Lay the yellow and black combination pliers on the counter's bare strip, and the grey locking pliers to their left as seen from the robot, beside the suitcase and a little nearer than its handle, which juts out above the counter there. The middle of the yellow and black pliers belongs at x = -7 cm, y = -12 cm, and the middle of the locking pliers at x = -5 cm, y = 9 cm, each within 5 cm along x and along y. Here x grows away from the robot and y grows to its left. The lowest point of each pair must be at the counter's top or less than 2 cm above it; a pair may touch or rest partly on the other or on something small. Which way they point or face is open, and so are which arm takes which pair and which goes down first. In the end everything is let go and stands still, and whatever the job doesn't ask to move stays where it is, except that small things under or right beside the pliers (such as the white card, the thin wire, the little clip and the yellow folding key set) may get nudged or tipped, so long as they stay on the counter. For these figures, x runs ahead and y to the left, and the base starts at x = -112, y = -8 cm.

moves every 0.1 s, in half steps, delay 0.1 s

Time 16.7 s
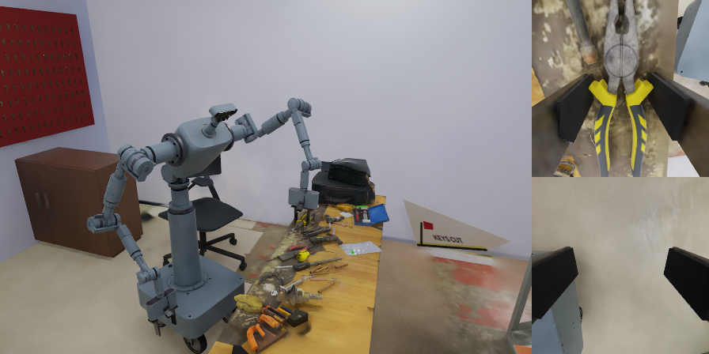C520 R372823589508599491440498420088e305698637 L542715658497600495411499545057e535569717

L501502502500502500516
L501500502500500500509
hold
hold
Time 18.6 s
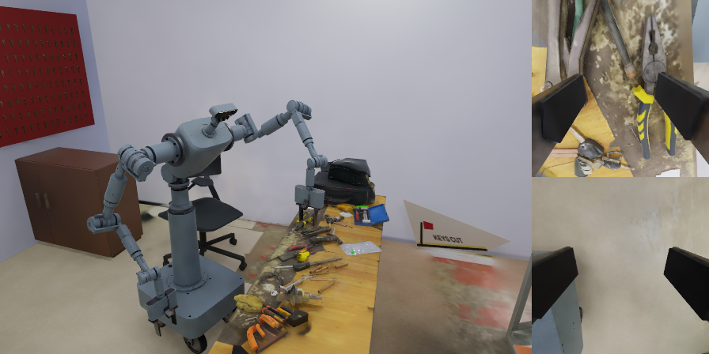C520 R373823589508599491440498420088e305698637 L550707646499600498424501564073e533572713

L518482422502536499500e490552457
L509486440502528499500e491542469
L502490463500518500500e494528479
L499498486500506500500e497512492
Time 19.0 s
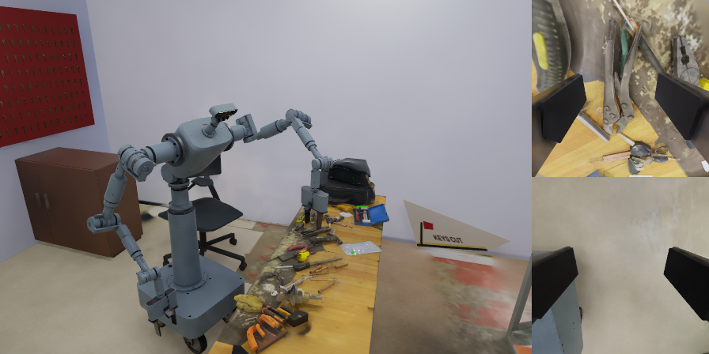C520 R373823589508599491440498420088e305698637 L553704631500600500442501581073e532581705

hold
hold
hold
hold
L501510502500506500477
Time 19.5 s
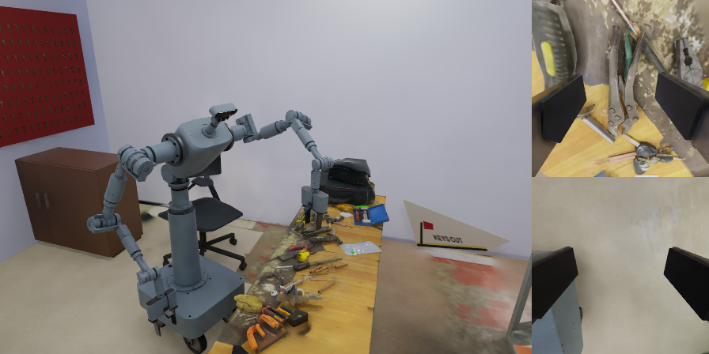C520 R373823589508599491440498420088e305698637 L553704630500600500443500582073e531583704

L502520503500510500477
L501524504501510502491
L500526503501508502500
L501526502
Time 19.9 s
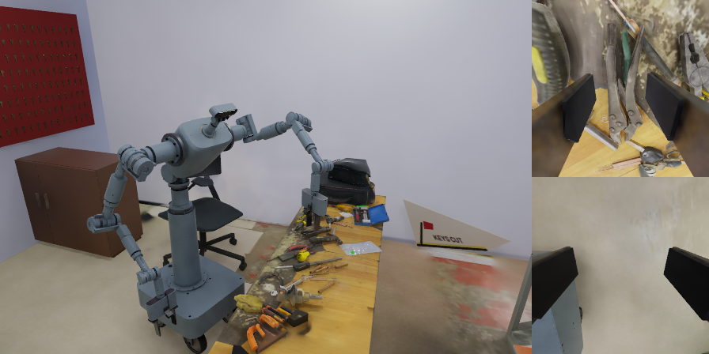C520 R373823589508599491440498420088e305698637 L553708631500600500448500586052e532585704

L500526503
L501524502
L500524500
L500516500
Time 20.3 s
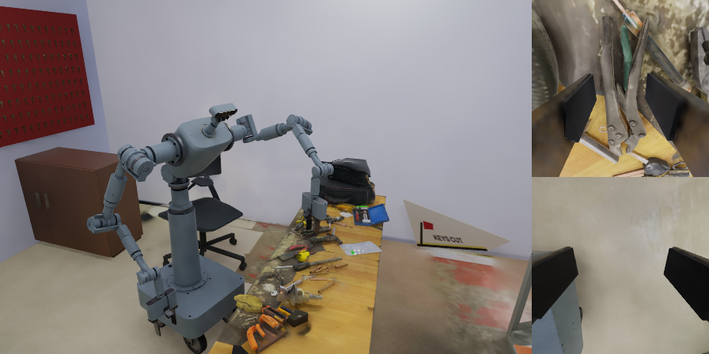C520 R373823589508599491440498420088e305698637 L553712631499600500449499586051e533588703

L498510501
L500508500
L501506502500500500460
L501502502500500500460
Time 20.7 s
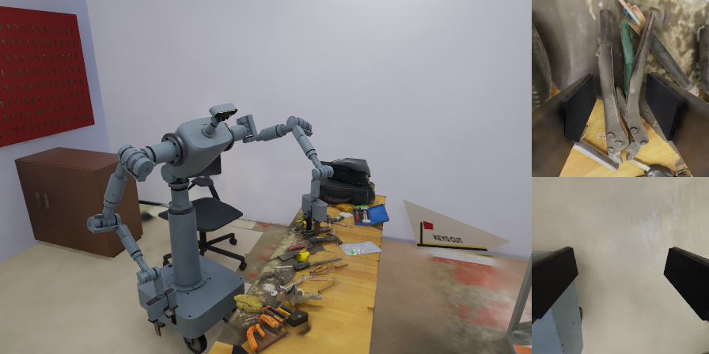C520 R373823589508599491440498420088e305698637 L553715631499600500449499586043e533590703

L500498500499500498477
L500500500499500498480
L500500500500500500480
L502500499500500500480
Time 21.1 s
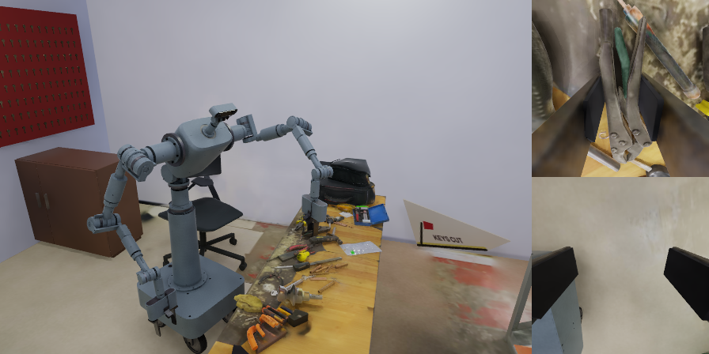C520 R373823589508599491440498420088e305698637 L553715631500600499449500586032e533590703

L500488500
L500476500
L502470499
L503470500
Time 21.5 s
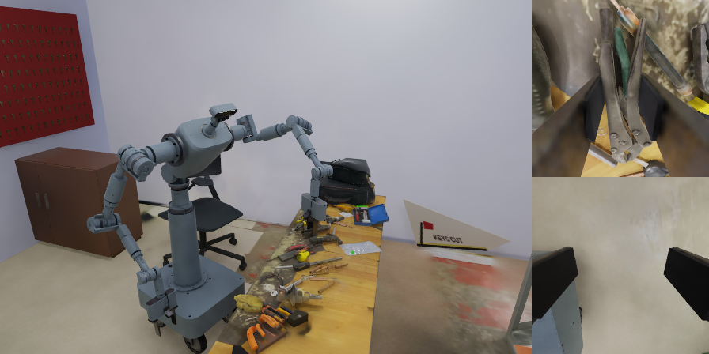C520 R373823589508599491440498420088e305698637 L553713632500600501450499586032e533588703

L502470506
L503472510
L504484505
L503494500
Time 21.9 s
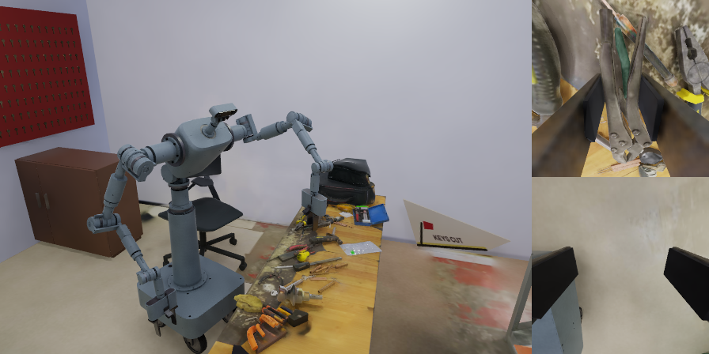C520 R373823589508599491440498420088e305698637 L553708633500600500450500587032e533584705

hold
hold
L509500511502502499490e505496506
L533502545504506495490e514482525
L559504589505512491490e526466546
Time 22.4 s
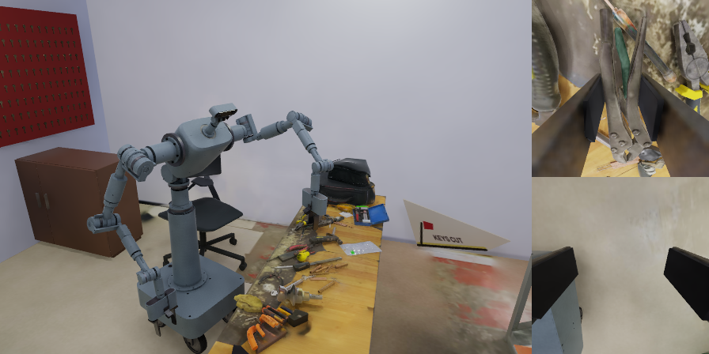C520 R373823589508599491440498420088e305698637 L553708634500600501450499587032e533584706

L574502625507518487490e534452570
L570500651509524488490e538446587
L553498662508530491490e536442601
L527498659506532495490e532446609
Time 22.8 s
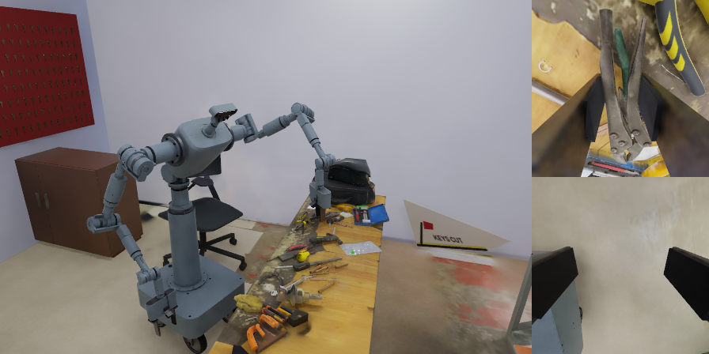C520 R372823589508599491440498420088e305698637 L568709662510599506465498594032e541574721

L499500642500532500490e528452610
L475500621498532504490e521460605
L461498594496528505490e513470591
L459498562494522505490e507478571
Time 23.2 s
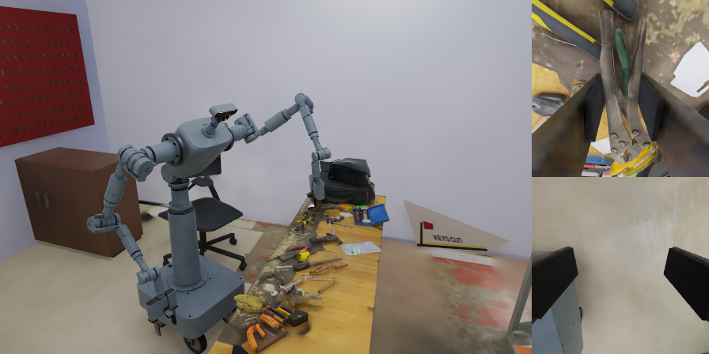C520 R373823589508599491440498420088e305698637 L568709689512599505486496599032e546565741

L473498534495514504490e503488543
L490498513e501496517
hold
hold
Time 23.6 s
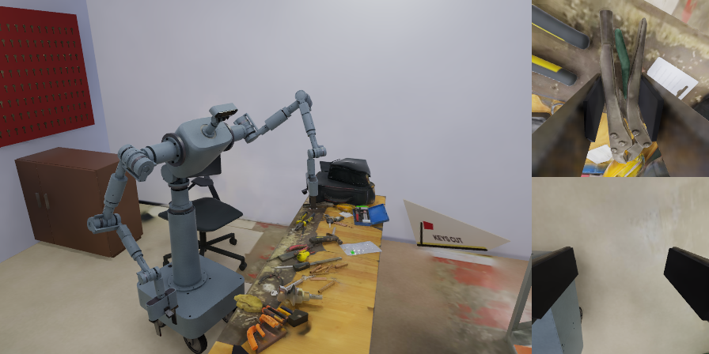C520 R373823589508599491441498420088e305698637 L562710698509600501497499600032e547563751

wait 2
L501506504
L503514510
L501512512
L500512507
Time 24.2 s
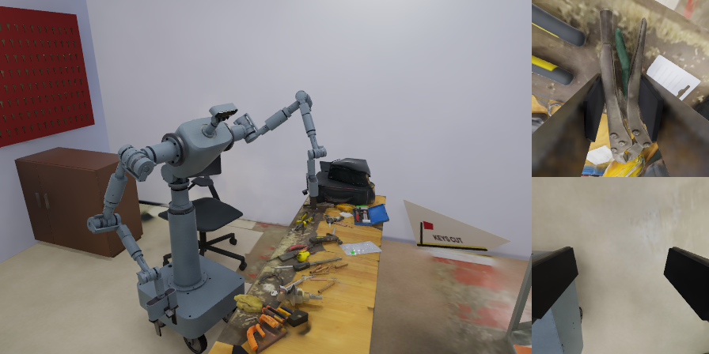C520 R373823589508599491441498420088e305698637 L563711699509600501497499600032e547563751

L500514503
L500516500
L500512500
L500508500
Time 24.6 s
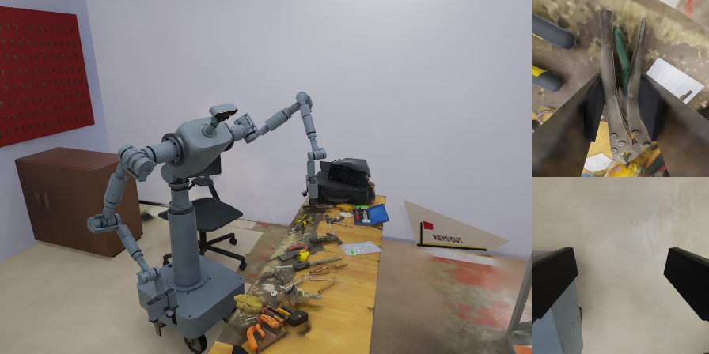C520 R373823589508599491441498420088e305698637 L563714700509600501498499600032e548565751

L500508500
L500506500500500500516
L500502500500500500516
L500500500500500500508
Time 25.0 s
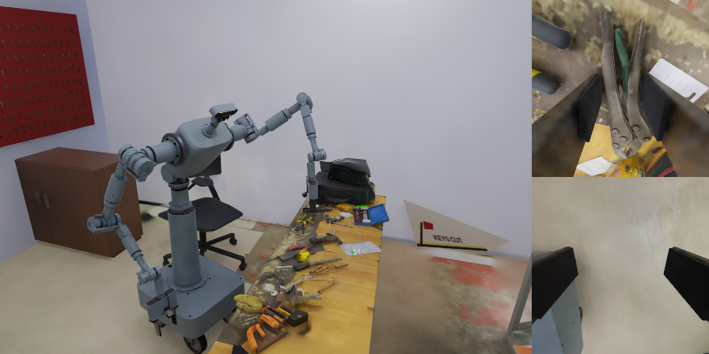C520 R373823589508599491441498420088e305698637 L563715700509600501498499600039e549566750

hold
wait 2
L500488500
L500476500
L499470498
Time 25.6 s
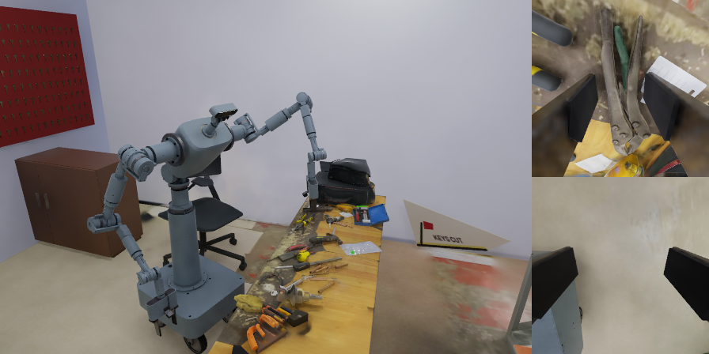C520 R373823589508599491441498420088e305698637 L563714700509600501498499600048e548565751

L496470495
L498484497
L500496497
hold
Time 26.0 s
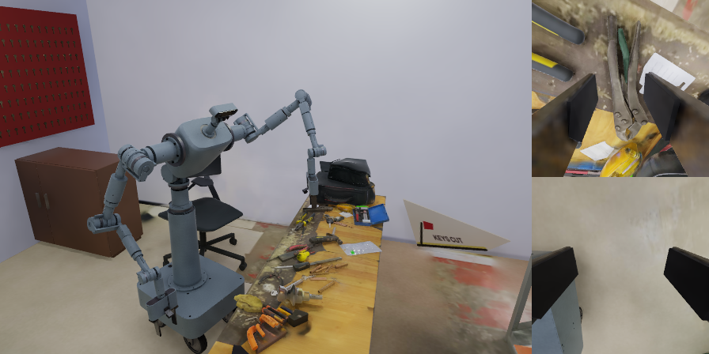C520 R373823589508599491441498420088e305698637 L563709699510600501498499600048e546561753

hold
L482446483e478466507
L442348464e436410532
L432328461e425400543
L466408478e458448525
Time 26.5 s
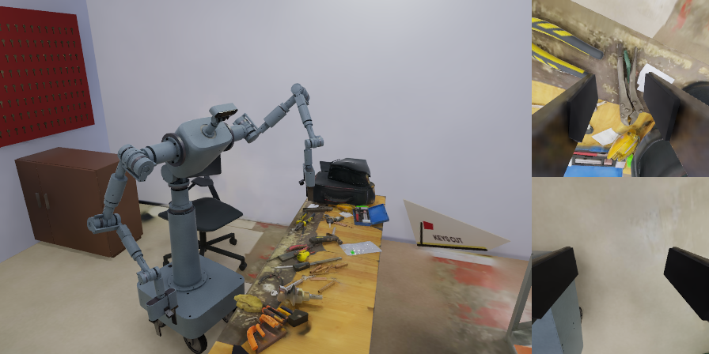C520 R373823589508599491441498420088e305698637 L555691695508600501498499600048e541553756

L495480496
hold
hold
hold
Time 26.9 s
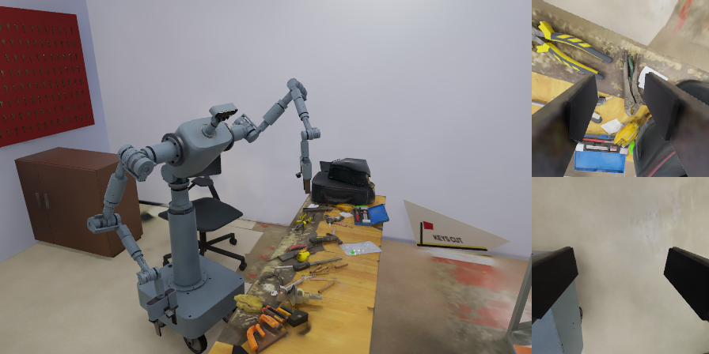C520 R373823589508599491441498420088e305698637 L553684694509600500498500600048e536547759

hold
hold
hold
hold
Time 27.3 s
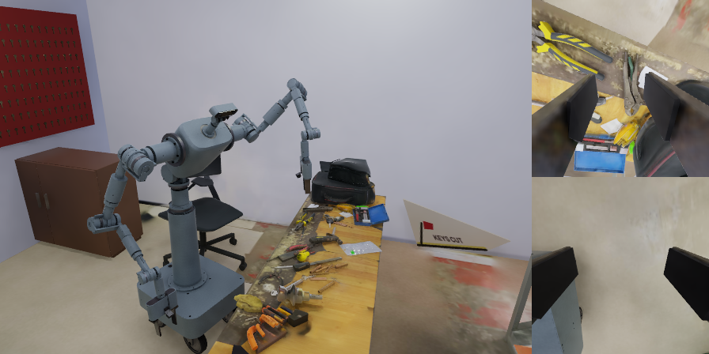C520 R373823589508599491441498420088e305698637 L553684694509600500498500600048e536547759

hold
hold
hold
hold
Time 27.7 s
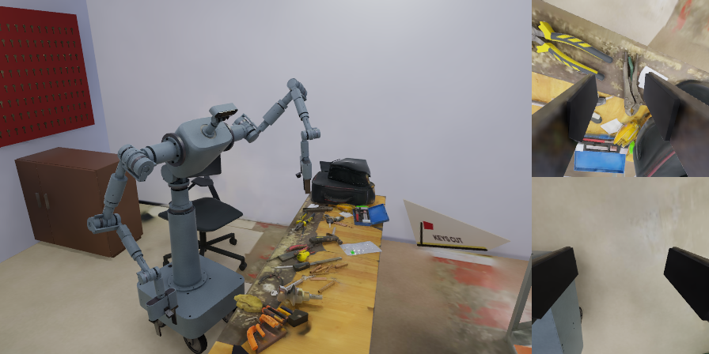C520 R373823589508599491441498420088e305698637 L553684694509600500498500600048e536547759

hold
hold
hold
hold
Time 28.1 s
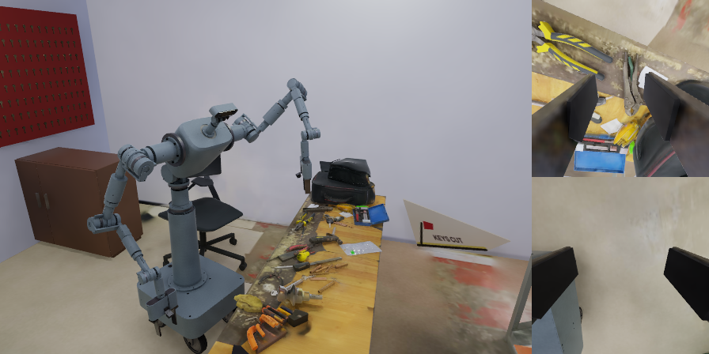C520 R373823589508599491441498420088e305698637 L553684694509600500498500600048e536547759

done
